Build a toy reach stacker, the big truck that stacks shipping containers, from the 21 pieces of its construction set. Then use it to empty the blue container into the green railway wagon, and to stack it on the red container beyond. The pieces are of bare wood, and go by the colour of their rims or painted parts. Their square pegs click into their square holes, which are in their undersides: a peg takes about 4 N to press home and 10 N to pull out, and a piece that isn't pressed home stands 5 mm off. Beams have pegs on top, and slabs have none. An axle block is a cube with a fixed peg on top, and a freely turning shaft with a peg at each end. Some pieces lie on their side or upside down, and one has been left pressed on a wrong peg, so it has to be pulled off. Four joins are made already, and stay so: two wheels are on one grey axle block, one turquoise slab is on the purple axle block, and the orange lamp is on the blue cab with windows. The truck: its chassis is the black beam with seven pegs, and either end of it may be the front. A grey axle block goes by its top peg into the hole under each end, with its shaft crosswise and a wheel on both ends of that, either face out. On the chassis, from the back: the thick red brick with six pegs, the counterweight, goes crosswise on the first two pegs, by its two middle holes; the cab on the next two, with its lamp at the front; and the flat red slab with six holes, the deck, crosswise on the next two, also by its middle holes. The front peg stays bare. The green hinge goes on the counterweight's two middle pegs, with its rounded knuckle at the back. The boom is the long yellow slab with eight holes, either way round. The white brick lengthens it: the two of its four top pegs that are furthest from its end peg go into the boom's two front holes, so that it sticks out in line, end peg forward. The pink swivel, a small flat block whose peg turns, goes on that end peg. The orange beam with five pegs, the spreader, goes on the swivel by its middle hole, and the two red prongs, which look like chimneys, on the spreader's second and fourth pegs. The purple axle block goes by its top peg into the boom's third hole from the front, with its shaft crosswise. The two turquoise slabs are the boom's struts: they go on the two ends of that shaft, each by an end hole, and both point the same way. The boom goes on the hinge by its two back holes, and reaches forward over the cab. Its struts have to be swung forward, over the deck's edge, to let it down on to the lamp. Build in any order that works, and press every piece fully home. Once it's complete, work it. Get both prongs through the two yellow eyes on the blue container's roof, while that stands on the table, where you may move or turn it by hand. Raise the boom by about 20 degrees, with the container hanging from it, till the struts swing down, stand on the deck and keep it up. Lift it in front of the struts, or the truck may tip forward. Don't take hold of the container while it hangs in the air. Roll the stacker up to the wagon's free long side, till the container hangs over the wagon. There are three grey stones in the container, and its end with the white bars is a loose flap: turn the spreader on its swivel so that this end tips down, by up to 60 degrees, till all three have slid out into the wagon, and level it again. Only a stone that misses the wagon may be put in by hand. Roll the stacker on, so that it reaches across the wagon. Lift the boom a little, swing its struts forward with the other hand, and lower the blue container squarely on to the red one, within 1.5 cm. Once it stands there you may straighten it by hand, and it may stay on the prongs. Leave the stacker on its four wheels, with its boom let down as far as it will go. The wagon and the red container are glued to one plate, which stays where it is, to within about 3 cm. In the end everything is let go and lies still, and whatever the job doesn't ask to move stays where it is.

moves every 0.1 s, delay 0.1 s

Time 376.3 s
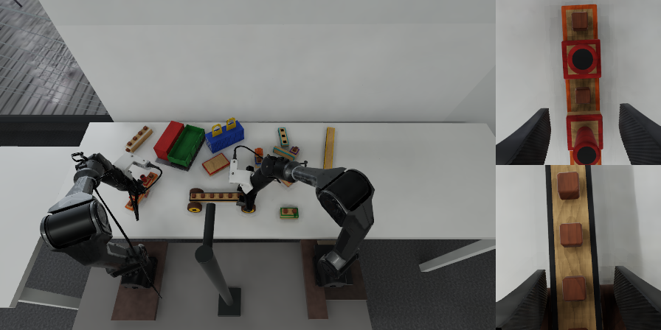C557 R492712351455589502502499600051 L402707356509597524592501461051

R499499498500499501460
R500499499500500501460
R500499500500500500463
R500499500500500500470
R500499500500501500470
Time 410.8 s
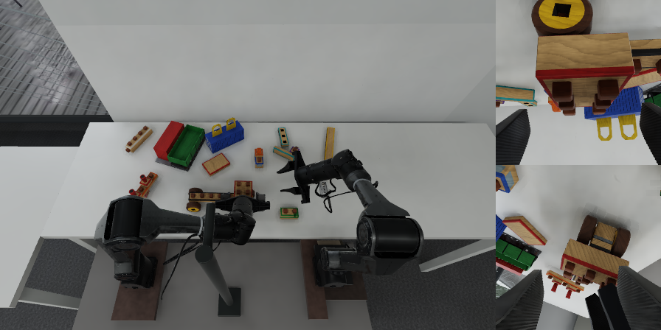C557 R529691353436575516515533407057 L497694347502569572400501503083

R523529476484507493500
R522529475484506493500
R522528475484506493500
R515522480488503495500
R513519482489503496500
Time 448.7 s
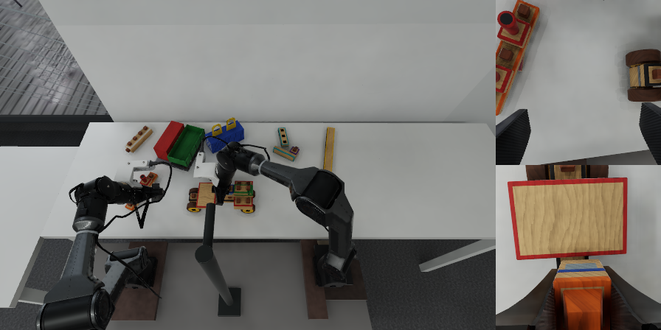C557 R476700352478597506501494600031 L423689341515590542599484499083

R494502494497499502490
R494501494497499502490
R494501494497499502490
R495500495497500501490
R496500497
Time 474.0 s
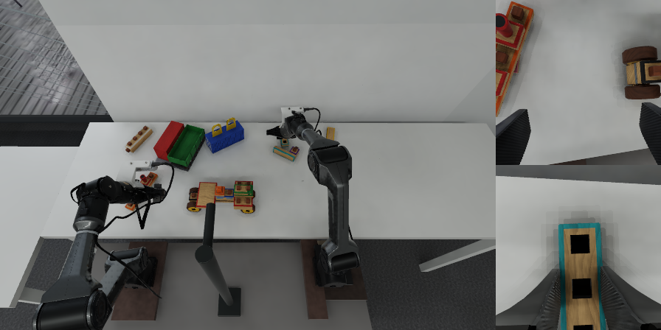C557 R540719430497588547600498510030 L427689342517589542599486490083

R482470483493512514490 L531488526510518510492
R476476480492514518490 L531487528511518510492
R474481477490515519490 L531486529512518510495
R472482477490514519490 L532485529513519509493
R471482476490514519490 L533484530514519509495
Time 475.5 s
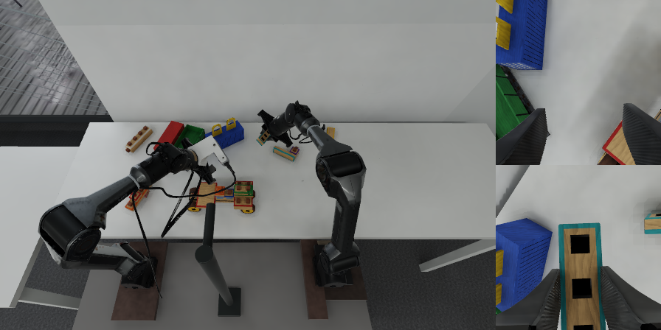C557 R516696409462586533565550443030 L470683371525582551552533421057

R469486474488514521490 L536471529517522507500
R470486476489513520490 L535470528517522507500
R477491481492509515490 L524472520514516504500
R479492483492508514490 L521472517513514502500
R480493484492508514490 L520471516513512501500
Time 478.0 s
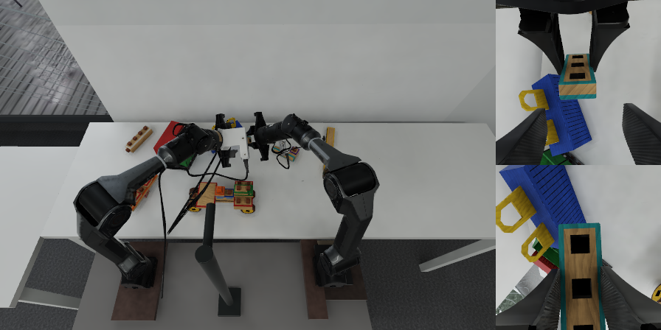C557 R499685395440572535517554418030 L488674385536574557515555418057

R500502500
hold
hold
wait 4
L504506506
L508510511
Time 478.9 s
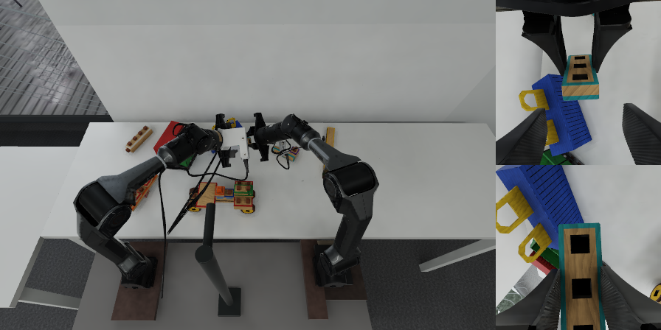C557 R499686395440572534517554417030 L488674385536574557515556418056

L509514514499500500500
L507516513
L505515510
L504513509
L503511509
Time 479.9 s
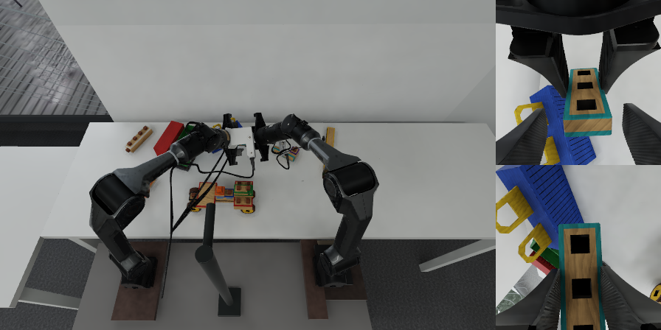C557 R499686395440572534517554417030 L493680391536574557514556418056

L499506504
L498504503499500499460
L498503502499500499460
L499504502499500500460
L498504502499499500470
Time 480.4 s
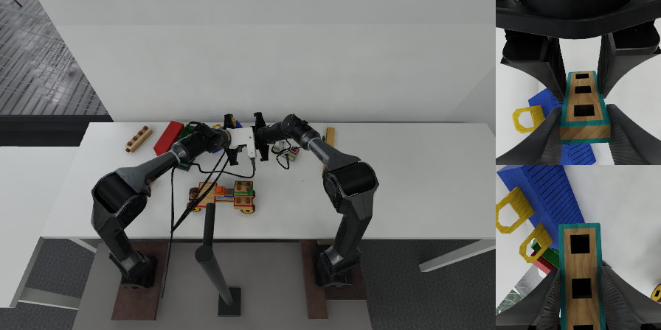C557 R499686395440572534517554417030 L493681391537574556514555418031

L498503502499499500470
L498503502499499500470
L498502502
L498502502
L498502501
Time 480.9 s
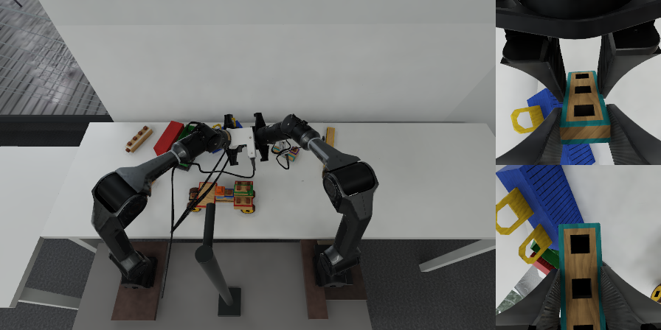C557 R499686395440572534517553417030 L493681391537574556514555418031

L498501501
L499501501
hold
L499501501
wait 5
R500500499500499500523
R500500499500499500523
R500499499500499500518
L503497496501503501490
R501499502 L506495494502504501490
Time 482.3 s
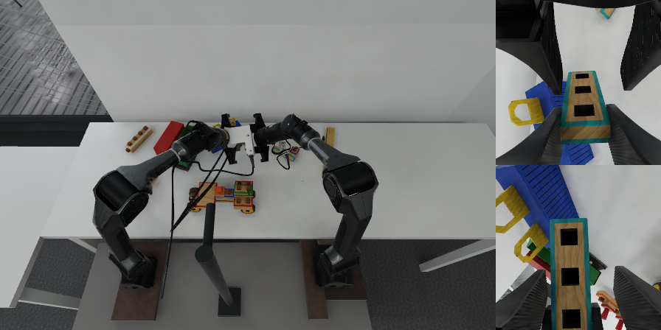C557 R499687395439572533518553417051 L491683393535575556518553417031

R501499502 L505495495502504501490
R500499502 L504496496501503500490
R505494499 L502496497
R510489496 L501496498
R518481490 L501497498
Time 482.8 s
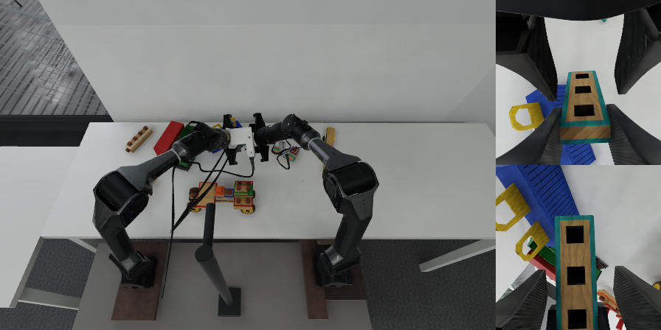C557 R499684394439571534518554418051 L492682392536575556514555418031

R525478486
R524490491501494495500
R520504497504488491500
R518514502506482489495
R517516505508480489495
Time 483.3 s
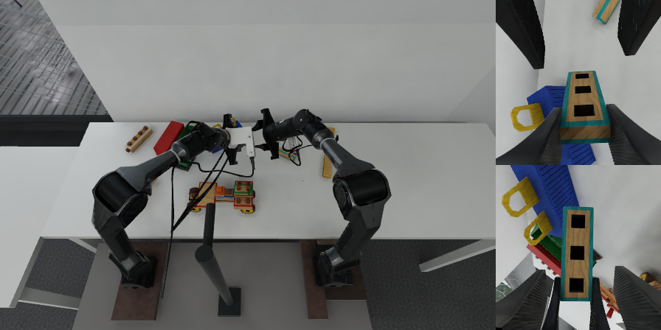C557 R506678391438572531529558424050 L493682392536575556515555418031

R516518506508479489494
R516518506508479488500
R515518506507478488495
R516518505507478488500
R516518504507478489500
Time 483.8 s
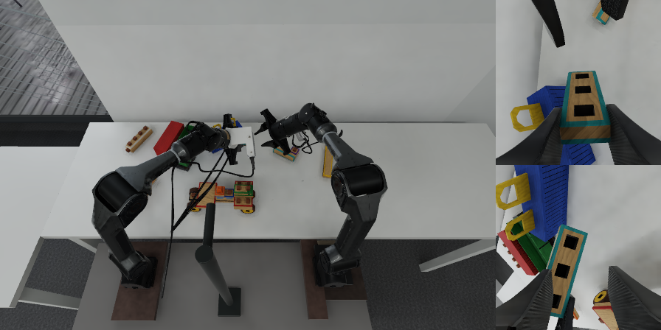C557 R512682394440577523557561445041 L493682392536575556515555418031

R517518504507479489500
R516518504507479489494
R516518503507479489494
R517518503506478489494
R517518503506478489500
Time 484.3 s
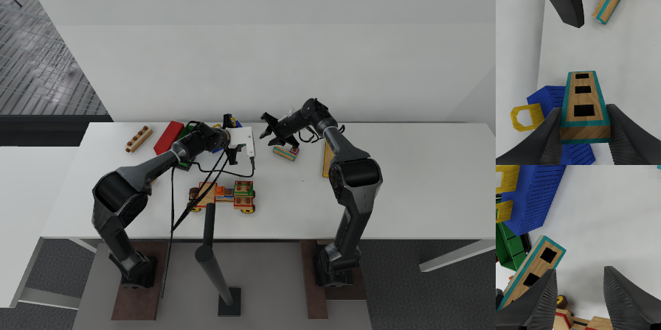C557 R517686396445582516578557474034 L493682392536575556515555418031

R517518502506478489500
R517517502506479489500
R517517502507479489494
R518516502507479489494
R518517502506478488495
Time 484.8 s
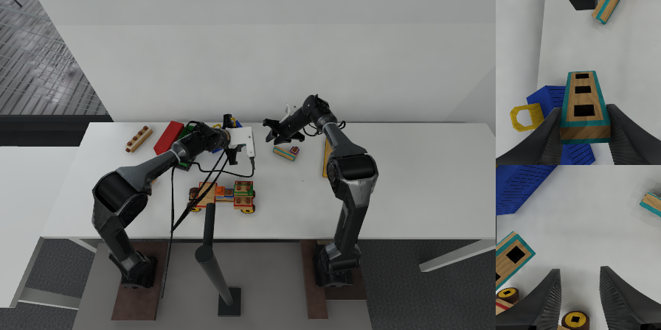C557 R522690398452587512588547506028 L493682392536575556515555418031

R518517502506478488500
R518517502506478488500
R518516501506479489500
R519516502506479489500
R519516502506479489500
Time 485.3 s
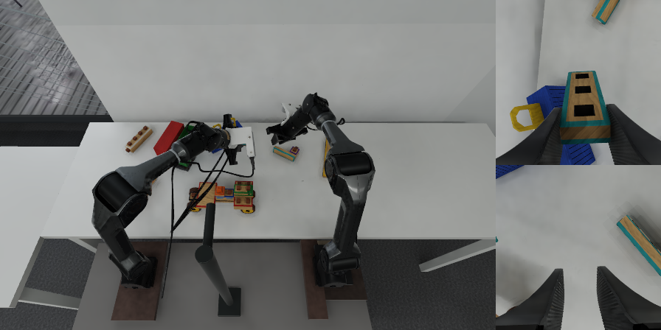C557 R528695400461592510586533539026 L493682392536575556515555417031

R519516502507479488500
R519516502507479488500
R520516503507479488500
R520517503507479488500
R516515502504486491500
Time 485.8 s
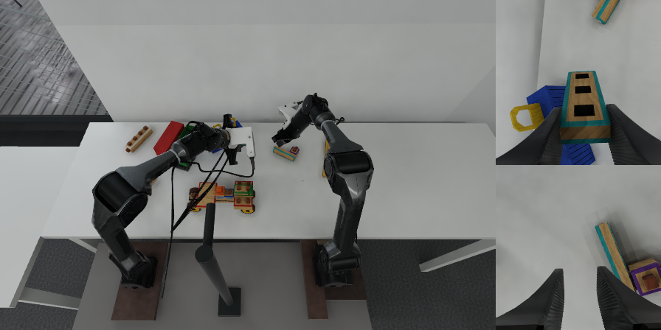C557 R533698401470595511573515567026 L493682392536575556515555417031

R515514501504488492500
R515515501503488492500
R516515501503488492500
R513512500501492493500
R513513499501493494500
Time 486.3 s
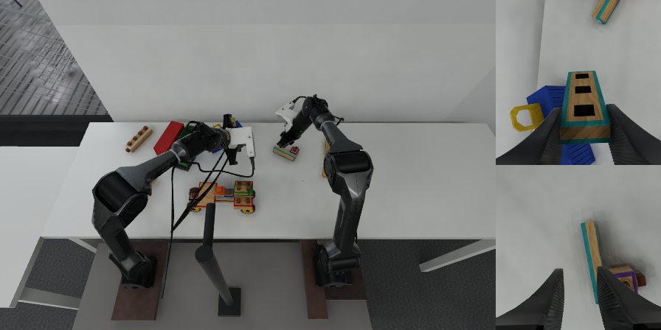C557 R536700403474596514561505579026 L493682392536575556515555417031

R513514499502492493500
R514514500503490492500
R514513500503490493500
R512510499501494494500
R510508499500497496500
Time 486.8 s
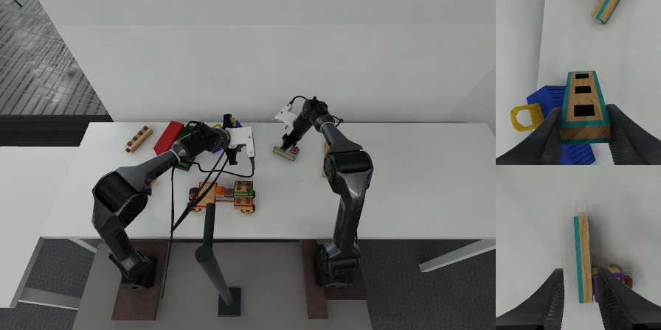C557 R538703403478596516550498586026 L493682392536575556515555417031

R509507498499500497500
R508507498498500497500
R508507497498501497500
R508506497498501498500
R507506497
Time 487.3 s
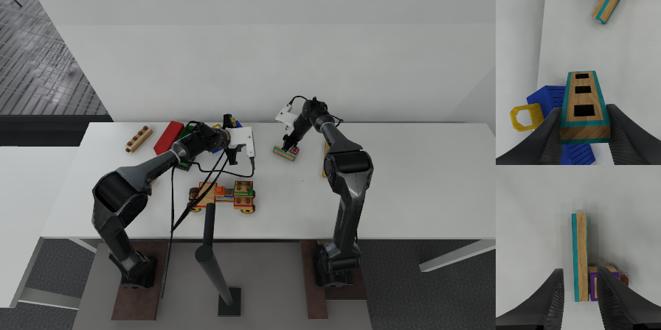C557 R540703403479597516549496587026 L493682392536575556515555417031

R505504498
R502503499
R501502499
hold
hold
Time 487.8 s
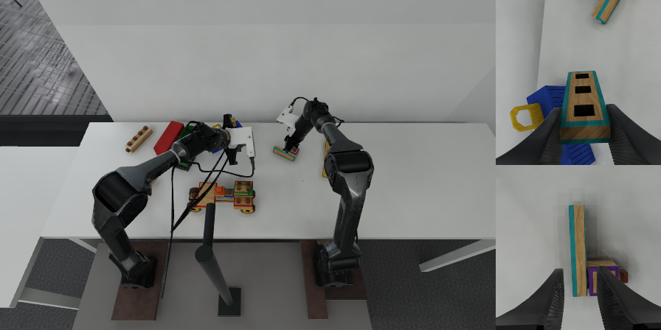C557 R541704403480597515550497587026 L493682392536575556515555417031

hold
R497515502
R495530504499500499500
R495527505
R492526505
R490524506
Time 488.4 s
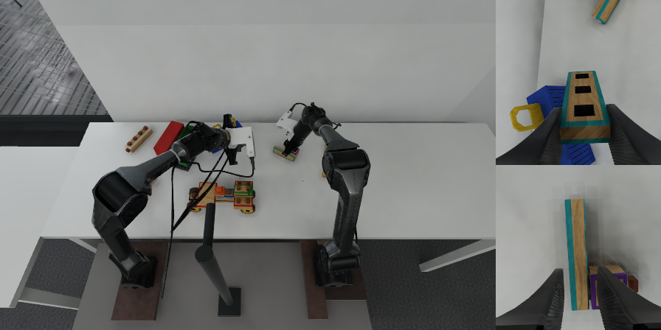C557 R541713404481597513551499586026 L493682392536575556515555417031

R490519506
R491514504
R493506502
R494500502
R494498502
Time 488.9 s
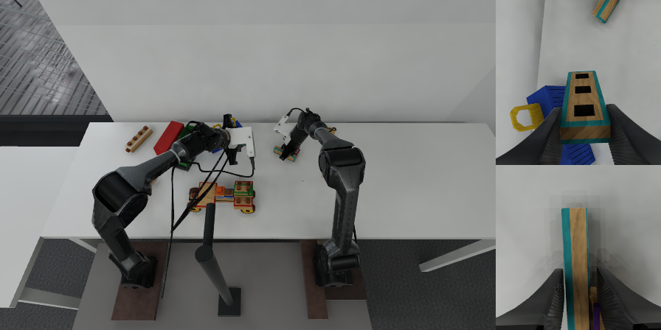C557 R540719405482597513551498586026 L493682392536575556515555417031

R495498501
R495498501
R495498501
R495498501501499501475
R496498501501499501475
R498498501501500500486
R499499501500500500486
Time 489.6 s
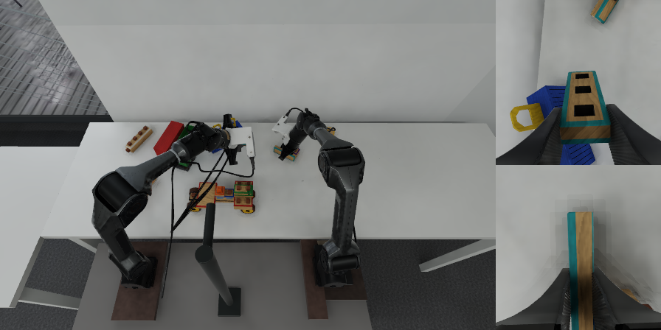C557 R539719405481597514551498586015 L493682392536575556515555417031

R499499500500500500486
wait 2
R499485499499502502490 L495504500496495496490
R497471498498505503490 L490508500491490492490
R493467497495511507490 L486510501487486488490
R489467498493515511490 L484509502486484487490
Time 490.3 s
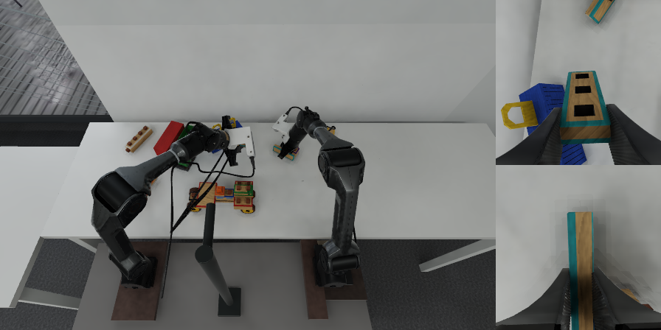C557 R537715404479597512554501584015 L491684391537576553524547415031

R487473497491518513490 L484509501485483486490
R487477496491519514490 L485509500485483486490
R488479496490520514490 L486509499485483486490
R489479496490520514490 L487508498485484486490
R488477496490520514490 L488506498485484486490
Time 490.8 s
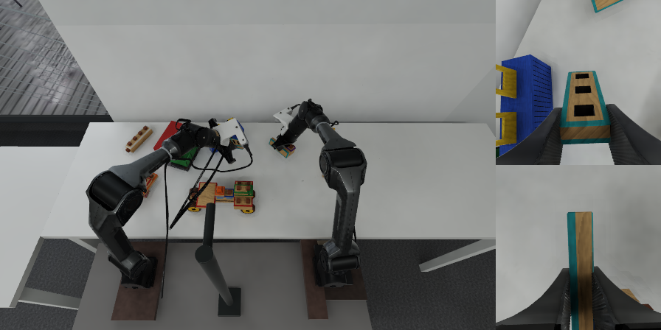C557 R531707404467594508572520567015 L485687391540578548550525417031

R488477496490520515490 L489505497485483485490
R487476496490519515490 L491505496485483485490
R487476497491519515490 L491505496485483485490
R486475497491520515490 L493505495486483485490
R486475496490520516490 L494504493486483484490
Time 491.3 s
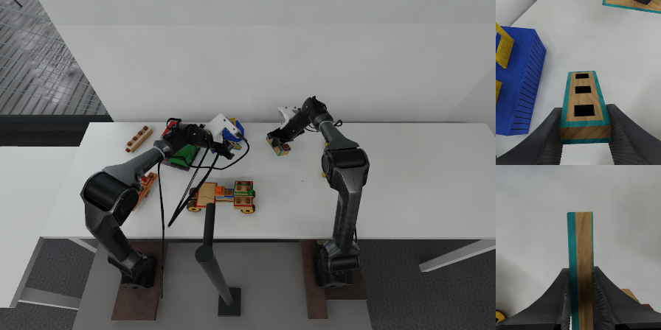C557 R526700403454588508582539542015 L482688390544578545571500430031

R486477495490520516490 L499503490487483484490
R486478495489520516490 L503500488488482483490
R487479496490518515490 L512496480492485485490
R488480497492516514490 L521493472496488487490
R490482499493515512490 L526492468499491489490
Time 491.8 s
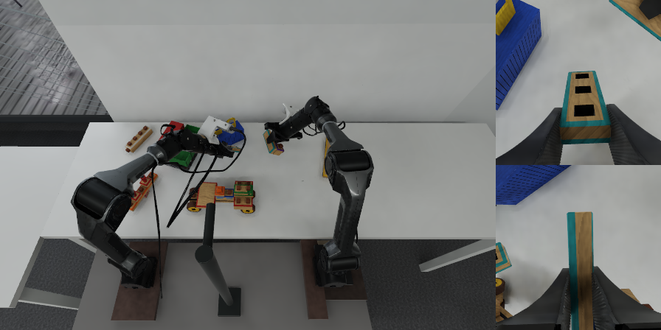C557 R520694401442581509581556515015 L484686382549574546582478448031

R489481499493516513490 L521488484500494492490
R487479499492518515490 L515484502500496495490
R486477498491519516490 L508489509
R485476498490520517490 L505494507
R484476498490520517490 L502504502
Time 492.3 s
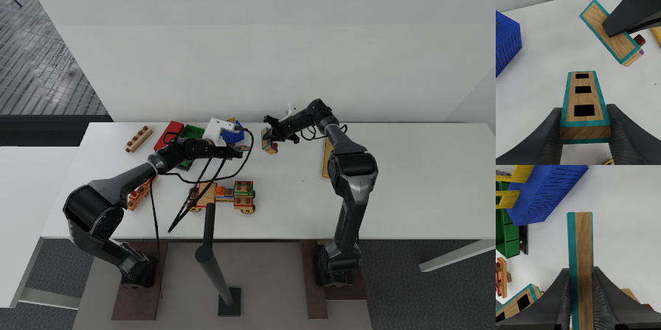C557 R516688400434574516573567490015 L490679380552568551583473452031

R483476498490520517490 L502508501498501502490
R483476499491520517490 L502507501
R482475498491520517490 L502507501
R482476498491519518490 L502506501
R482476498490519518490 L501504501
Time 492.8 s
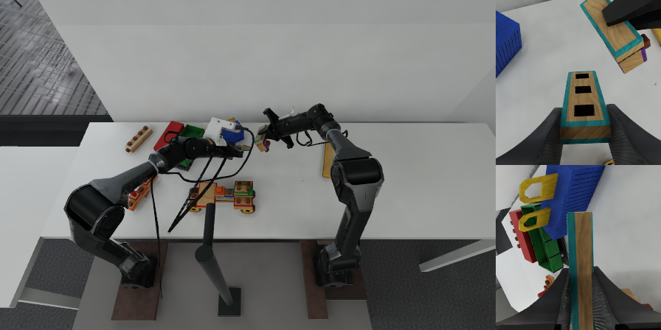C557 R511681400429564528554576463015 L490681380551570550583473452031

R483476499490519517490 L501502500
R484476499490520517490
R484477499490520517490
R484478499490519517490
R484478499490519517490
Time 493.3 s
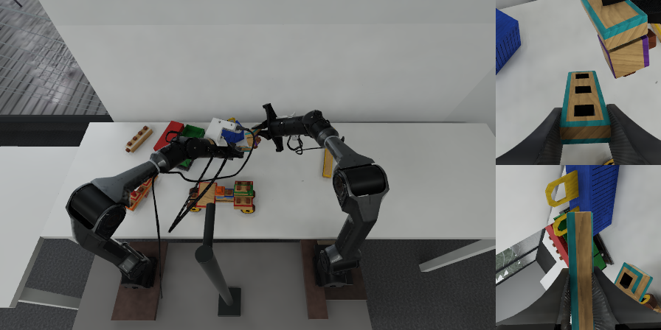C557 R505674399427556540527577442015 L491681380551570550583473452031

R485479499490519517490
R486481499490520517490
R486482500491519516490
R490487501493513512490
R494494501496509509490
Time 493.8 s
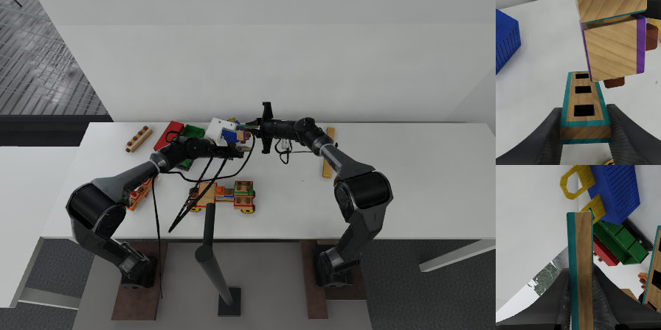C557 R499669399430549552498572430015 L491681380551570550583473452031

R496500501497506507490
R497504501498505505490
R495504501499504505490
R495504501499503504490
R495504501499502504490
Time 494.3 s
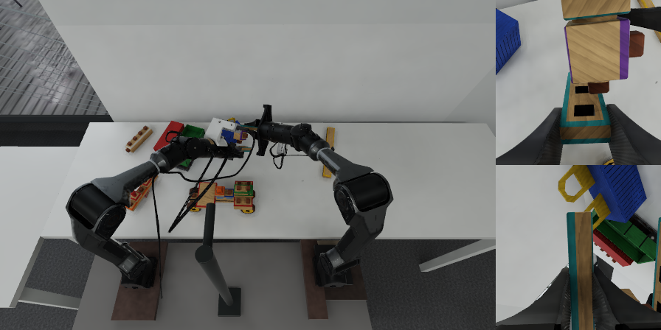C557 R499671399433547557487569429015 L491681380551570550583473452031

R495502500499501503490
R495501500
R495500500
R496500500
R496500499
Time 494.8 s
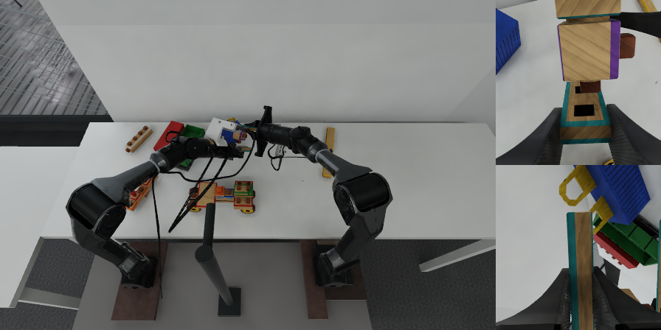C557 R499672399434546559484568429015 L491681380551570550583473452031

R496500499
R496500499
R496500499
R497500499
R497499499
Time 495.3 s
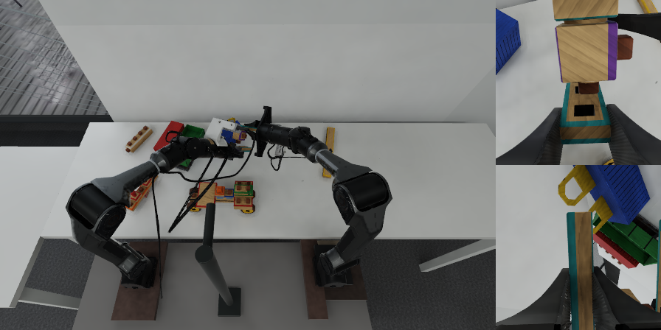C557 R498672399433546558484568428015 L491681380551570550583473452031

R498498500
R499497500
R500498501
hold
hold
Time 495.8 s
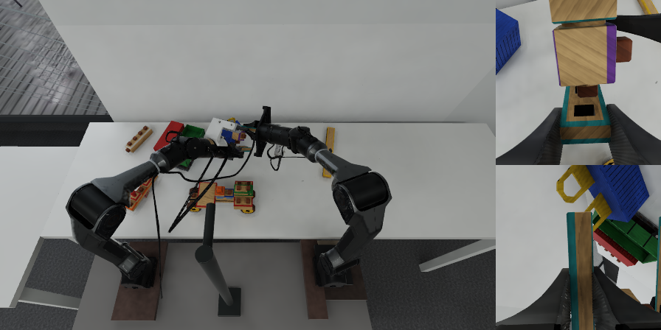C557 R498672399432545558485568428015 L491681380551570550583473452031

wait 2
L502499503
L504497505499499500490
L505496505
L504497503
L502499501
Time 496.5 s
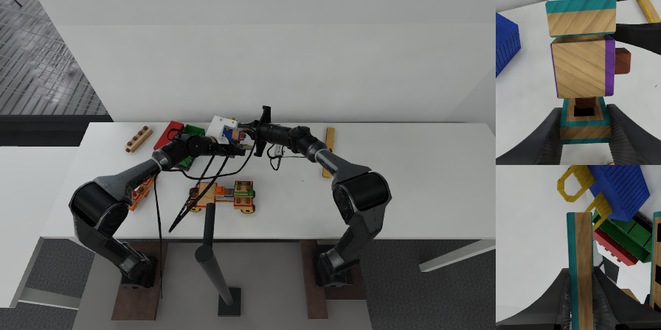C557 R498672399432545558485568428015 L492680381551570550584473453031

hold
L500499501
L501497503
L501496503
L500495504
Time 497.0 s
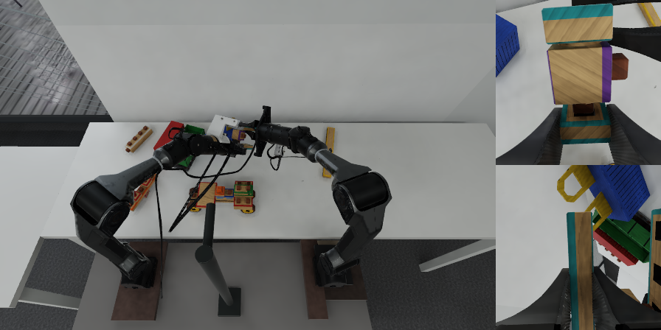C557 R498672399432545558484568428015 L493680382551571549584473452031

L499497503
L498497502
L498497503
L498497503
L498498503
L498498503
L498497502
L499498502
L499498501
L499498501
L499498501
L500498501
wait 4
L500502498
L499504495501499499490
L498505495
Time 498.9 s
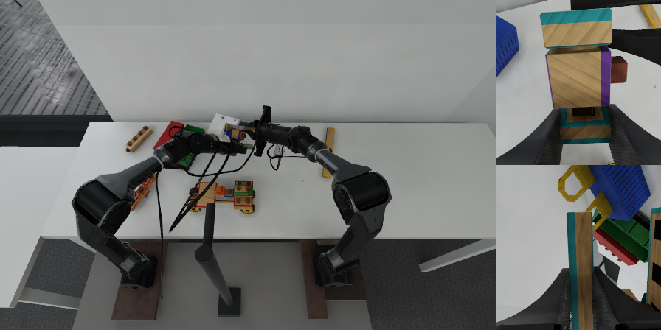C557 R498671399432545558484568428015 L492680382551571549584473453031

L497504495
L499503495
L500501496
L500501498
L500502499
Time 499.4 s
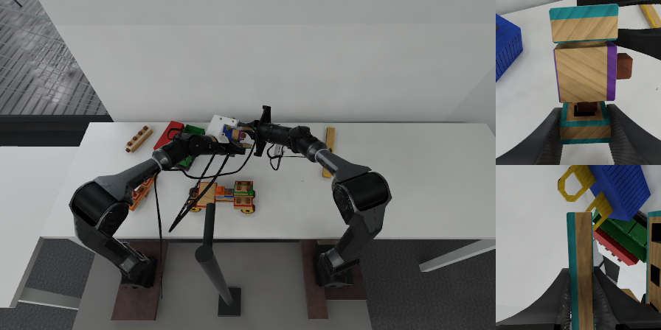C557 R498671399432545558484568428015 L492680382550570551584473453031

L501501499
L501500500
L500499500
L499498500
L500499501
L501500503
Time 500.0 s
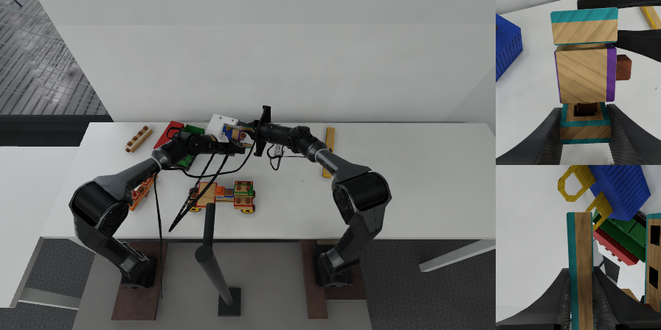C557 R498671399432545558484568428015 L491679382550570550584473453031

L502501503
L503501503
L504501502
L504501501
L504500500
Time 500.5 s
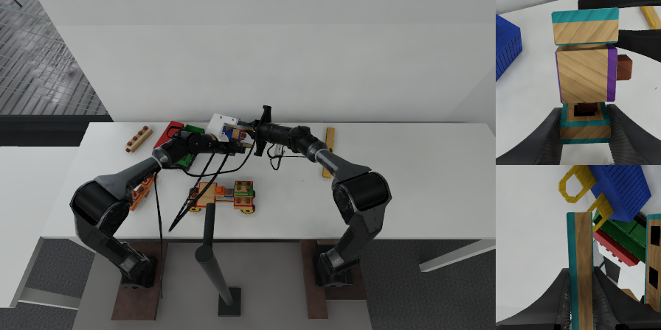C557 R498671400432545558484568428015 L492679382551571550584473453031

L503499499
L503499498
L502500498
L501499498
L500499498
L500499498
L499500498
L499500500
L499501501
